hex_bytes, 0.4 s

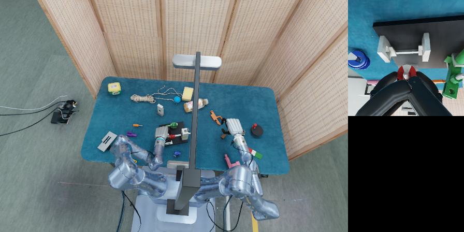R 319 1117 526, -72 66 22, -4 -36 93, 23, tips -30 99 109, -51 118 133, -52 87 95, -55 85 65, -70 83 53. L -3 1237 504, 72 69 3, -6 3 100, 30, tips 21 100 116, 44 120 138, 38 76 82, 48 74 63, 62 70 51. Camera 1297, 2 88 47, 100 -2 0

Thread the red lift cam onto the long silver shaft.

800800800800800800B5E80080080080080080080080080080080080080080080079E818863800800800FFF800800800800800800800800800800800800800800800
